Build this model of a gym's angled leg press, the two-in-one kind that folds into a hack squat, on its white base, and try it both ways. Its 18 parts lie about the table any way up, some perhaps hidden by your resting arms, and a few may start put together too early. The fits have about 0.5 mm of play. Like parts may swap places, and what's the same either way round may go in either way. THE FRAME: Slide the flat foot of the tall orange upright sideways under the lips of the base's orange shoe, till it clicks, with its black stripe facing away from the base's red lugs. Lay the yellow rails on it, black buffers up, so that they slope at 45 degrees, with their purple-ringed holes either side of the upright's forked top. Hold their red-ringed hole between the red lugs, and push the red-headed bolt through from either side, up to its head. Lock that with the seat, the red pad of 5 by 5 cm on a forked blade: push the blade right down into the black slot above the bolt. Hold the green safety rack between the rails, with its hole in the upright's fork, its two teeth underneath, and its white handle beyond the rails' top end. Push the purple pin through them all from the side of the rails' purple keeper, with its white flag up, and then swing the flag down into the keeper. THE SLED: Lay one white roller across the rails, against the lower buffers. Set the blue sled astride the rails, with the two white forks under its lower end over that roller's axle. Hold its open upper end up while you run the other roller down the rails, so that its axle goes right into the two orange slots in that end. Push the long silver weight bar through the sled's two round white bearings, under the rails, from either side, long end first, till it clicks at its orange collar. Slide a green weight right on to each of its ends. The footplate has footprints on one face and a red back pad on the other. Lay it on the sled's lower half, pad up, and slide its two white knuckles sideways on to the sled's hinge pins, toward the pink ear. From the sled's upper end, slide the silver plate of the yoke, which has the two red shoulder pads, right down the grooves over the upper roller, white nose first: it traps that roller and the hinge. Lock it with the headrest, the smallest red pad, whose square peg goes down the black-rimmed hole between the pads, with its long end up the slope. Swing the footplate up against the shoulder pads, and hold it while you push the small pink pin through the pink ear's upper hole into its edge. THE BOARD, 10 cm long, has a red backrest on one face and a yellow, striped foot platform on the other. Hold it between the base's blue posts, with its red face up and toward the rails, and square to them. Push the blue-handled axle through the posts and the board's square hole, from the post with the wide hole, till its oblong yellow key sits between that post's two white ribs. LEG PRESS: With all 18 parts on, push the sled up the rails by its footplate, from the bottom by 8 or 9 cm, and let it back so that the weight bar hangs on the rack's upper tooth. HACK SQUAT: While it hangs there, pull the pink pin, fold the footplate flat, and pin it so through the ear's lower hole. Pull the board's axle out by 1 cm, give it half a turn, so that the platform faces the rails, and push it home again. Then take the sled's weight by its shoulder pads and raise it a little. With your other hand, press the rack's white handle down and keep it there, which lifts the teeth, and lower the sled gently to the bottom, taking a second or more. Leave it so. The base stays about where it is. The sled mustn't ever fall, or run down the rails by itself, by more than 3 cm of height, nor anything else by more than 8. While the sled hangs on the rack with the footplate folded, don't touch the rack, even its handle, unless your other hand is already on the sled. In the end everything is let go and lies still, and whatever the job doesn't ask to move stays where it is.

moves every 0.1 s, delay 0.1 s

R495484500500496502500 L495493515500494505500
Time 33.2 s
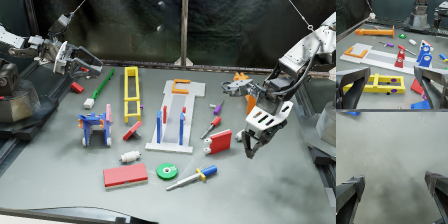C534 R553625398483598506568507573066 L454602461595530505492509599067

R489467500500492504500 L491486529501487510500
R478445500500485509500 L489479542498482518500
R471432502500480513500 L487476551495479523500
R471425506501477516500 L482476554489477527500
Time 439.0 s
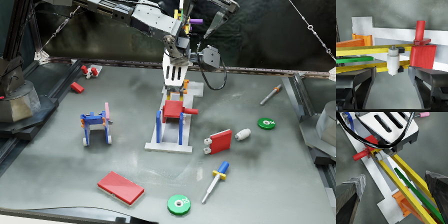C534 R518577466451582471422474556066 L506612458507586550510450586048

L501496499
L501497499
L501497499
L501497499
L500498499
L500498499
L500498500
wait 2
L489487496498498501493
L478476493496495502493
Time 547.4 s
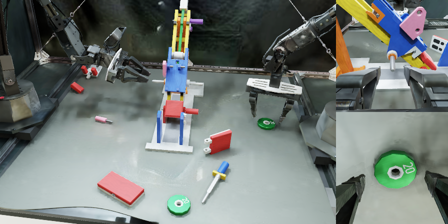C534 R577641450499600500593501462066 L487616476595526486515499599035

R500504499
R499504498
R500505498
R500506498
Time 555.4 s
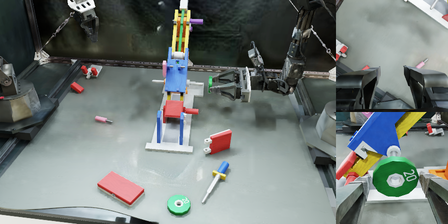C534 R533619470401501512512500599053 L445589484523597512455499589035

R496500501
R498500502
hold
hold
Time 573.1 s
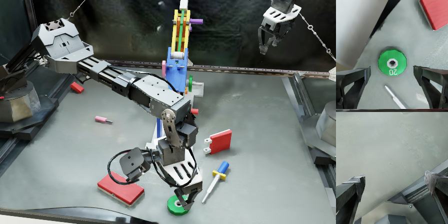C534 R573590466480597517567500574066 L506638372500600499539499408066

L499501500
L499503500
L500502500
L500503500
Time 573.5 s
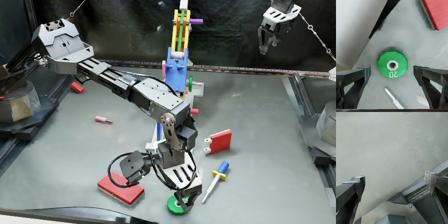C534 R573590466480597517567500574066 L506640372500600499539499408066

L500503500
L499502500
L499502500
L499504501
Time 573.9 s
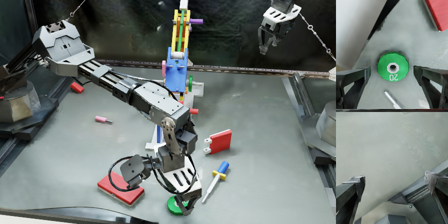C534 R573590466480597517567500574066 L506642372500600499539499408066

L499503501
L500503501
L500502500
L500502501
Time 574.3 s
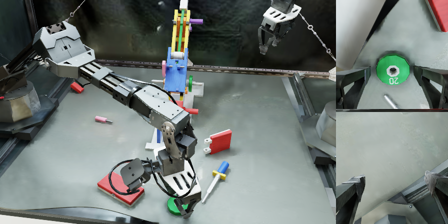C534 R573590466480597517567500574066 L506644372500600499539499408066

L500500500
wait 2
L499499501
L499497501
L498497501
L499495501
L499494501
L498493501
L499493501
L500492501
L499492501
L499492500500500500460
L499492500500500500460
L501492500500500499460
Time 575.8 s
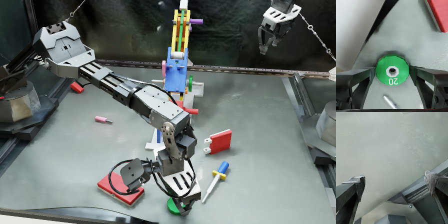C534 R573590466480597517567500574066 L506645372500600499539499408052

L501492500499500499460
L501492500499500499460
L501492500499500499460
L500492500
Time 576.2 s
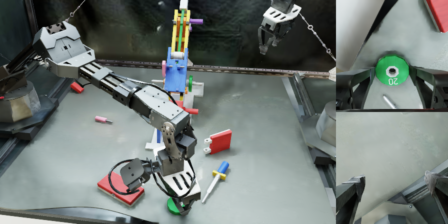C534 R573590466480597517567500574066 L506645372500600500539500408052

L500492499
L500492500
L500492500
L500492500
L500492500
L500492500
L501492500
L501492500
L501493499
L501493499
L502492499
L501492498
L502492499
L502492499
L502492499
L502492499
L502492499
L502493498
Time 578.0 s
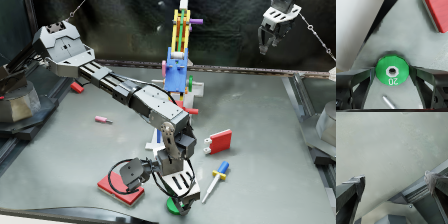C534 R573590466480597517567500574066 L505644373500600500539500408052

L502494499
L502495499
L501496498
L502496499
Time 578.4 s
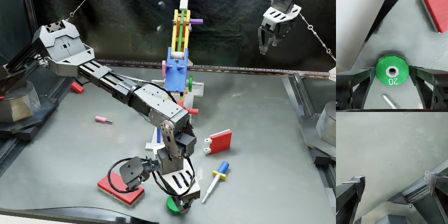C534 R573590466480597517567500574066 L506644373500600499539500408052

L502497499
L501497499
L501497500
L501488500
L500481502
L500476507
L501474512
L504477519
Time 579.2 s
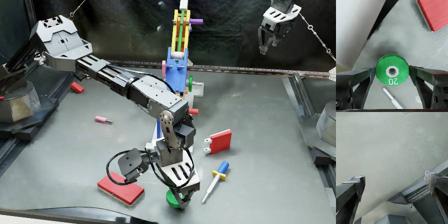C534 R573590466480597517567500574066 L505638373500600499538499407052

L507479523
L519481530499496494490
L529481535498494489490
L543480544497491481490
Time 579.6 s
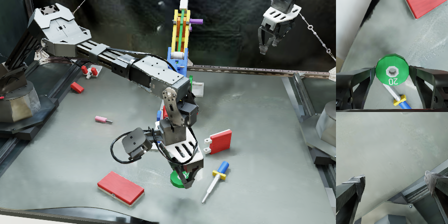C534 R573590466480597517567500574066 L509630381504600498540497408052

L553479551497490476490
L557477556497490472490
L555476557496490471490
L551470557495492468490
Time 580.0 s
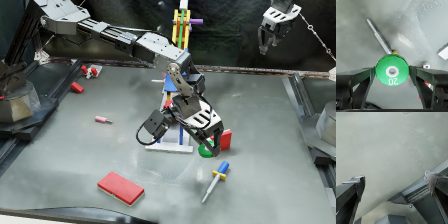C534 R573590466480597517567500574066 L527622398533594495545480413052

L547465556495494467490
L540457554494497465490
L534451551494500463490
L522444545494504463490
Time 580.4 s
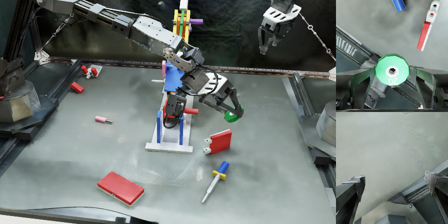C534 R573590466480597517567500574066 L543609417568573492536457418052

L512441540494507463490
L500442532495508465490
L496461520495506477490
L489459515497509477490
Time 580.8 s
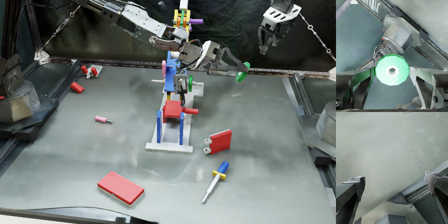C534 R573590466480597517567500574066 L548588431591537482509441420052

L477452515498512472490
L467442518496513466490
L455448526495512467490
L446457527494512470490
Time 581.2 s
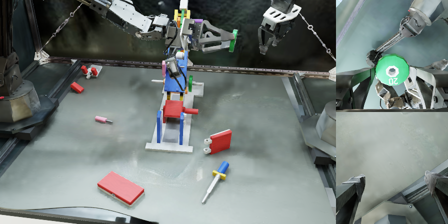C534 R573590466480597517567500574066 L539569436595503468476441423052

L440478532492509476490
L438495538491507482490
L446519545488503492490
L453537550486500499490
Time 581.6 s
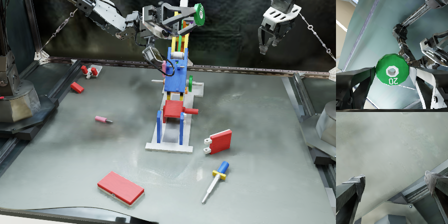C534 R573590466480597517567500574066 L518560449588473460452445432052

R488492508504501500500 L457548550485498504490
R476483515507502501500 L457554548484496507490
R454482521511501504500 L459564541483495510490
R439485526515501507500 L460569535483494512490
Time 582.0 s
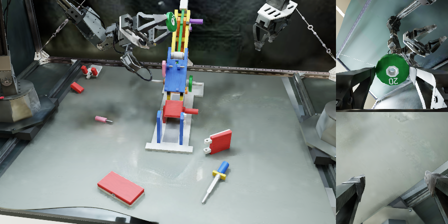C534 R568588470481596522569497572066 L502572466590469468455435439052

R428490523516499510500 L464576526482495516490
R423493518516498511500 L466580519481495519490
R421495508514496513500 L465581511478496521490
R420495500513494514500 L462579505476496522490
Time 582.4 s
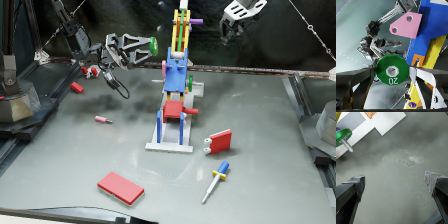C534 R544587478472588538571492570066 L490594476596480480472418449052

R421496491511492514500 L465567499477497520490
R422497483510491515500 L468555496478498517490
R427498476507490515500 L482537493484499511490
R432499471506489514500 L495524494489499507490
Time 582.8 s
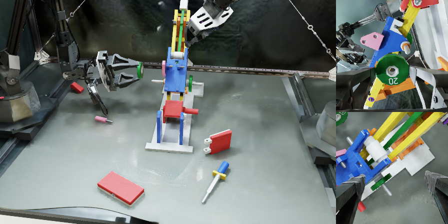C534 R517589476456578546567494574066 L480613478599496487491406466052

R446498472504490512500 L504515493492500505490
R458497475503492510500 L507512492494501504490
R476494484502495506500 L505511493495501503490
R488491492501497504500 L501509495496501502490
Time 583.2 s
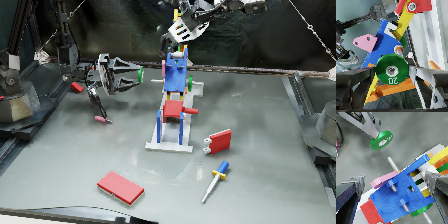C534 R500592468444570544560498580066 L481616477599499488495405470052

R495489497501499503500 L499509497495501502490
R497489497 L498509497495501502490
R497490498 L498510496495501502490
R497490497 L498510495495501503490
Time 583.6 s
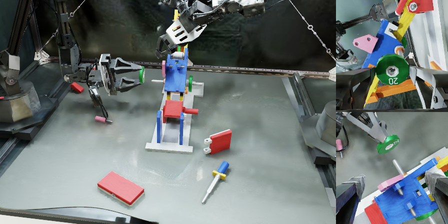C534 R499592467443570543559498581066 L482615477599498488495405470052

R497490497 L498510496495501503490
R497490497 L498510496495501503490
R498490497 L497509496496501502490
R498490497 L497509496496501502490
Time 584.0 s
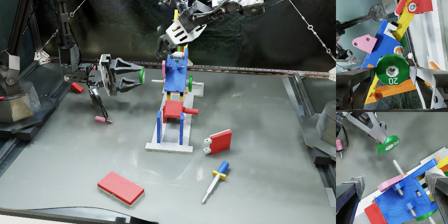C534 R499592467443570543559498581066 L482616477599499488495405470052

R498490497 L498509496496501502490
R498490497 L498509496496501502490
R498490497 L498509496496501502490
R498490497 L497509497496501502490
R499492497 L497509497496501502490
R499495498 L498507497496500501490
R500497500 L498506498497500501490
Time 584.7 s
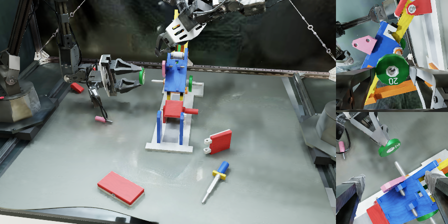C534 R498590467442569543559498581066 L482616476599499487495404471052

R500497500 L498507497497500502490
L498507497497500502490
R500498500 L498507497497501502490
R500498500 L498506496497501502490
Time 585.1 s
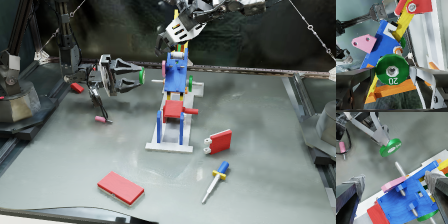C534 R498590466442569543559499581066 L482616477599499488495404471052

R500498500 L498507497497501502490
R500498500 L498507496497501502490
R500498500 L498506497497500502490
R500498500 L498506497497501502490
L498506497497501502490
L498505497497501501490
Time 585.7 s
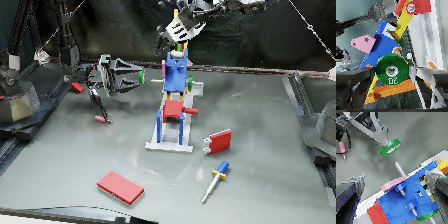C534 R498590466441568543559499581066 L482616476599499488496404471052

L498505497497500501490
L498505498497500501490
L498506497497500501490
L498506497497501502490
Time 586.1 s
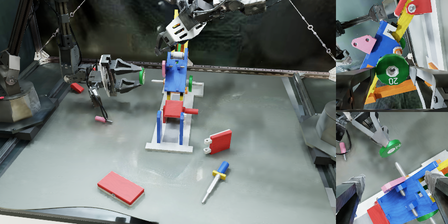C534 R498589466441568543559499581066 L482616476599499488495404471052

L498507497497501502490
L498506497497501502490
L498506497497501501490
L499507497498501501490
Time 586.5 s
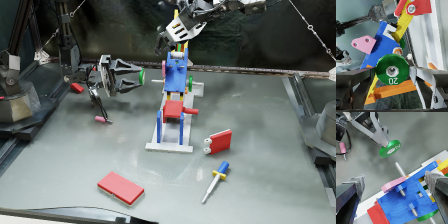C534 R498589466441568543559499581066 L482616476599499487495404471052

L499509497500501500490
L499509497
L498508497
L498507498
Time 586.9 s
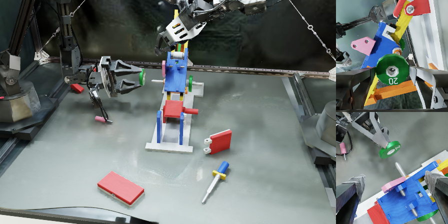C534 R498589466441568543559499581066 L482617476599498487494405469052

L498507498497500502490
L498506498497500502490
L498507498498500502490
L498507498
L498507498497500502490
L498507497497500502490
L498507497497501502490
L498507497497501502490
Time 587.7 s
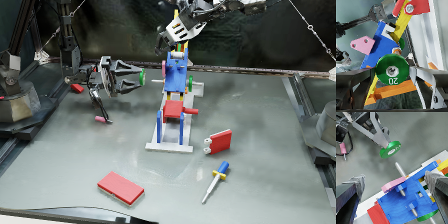C534 R498589466441568543559499581066 L482617476599498487494405469052

L498507497497501502490
L498506497497500501490
L498506497497500501490
L498506497497501501490
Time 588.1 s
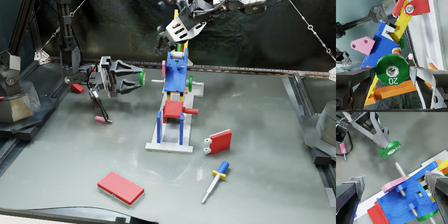C534 R498589466441568543559499581066 L482617476599498487494405469052

L498506497498501502490
L498507497498501502490
L498507497497501502490
L498505497
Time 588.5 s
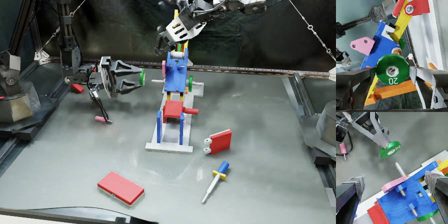C534 R498589466441568543559499581066 L482617476599498487494405469052

L498506498
L498506498
L498506498
L498506498
L498506498
L498506498
L500507498
L503507498
L505506498499500501490
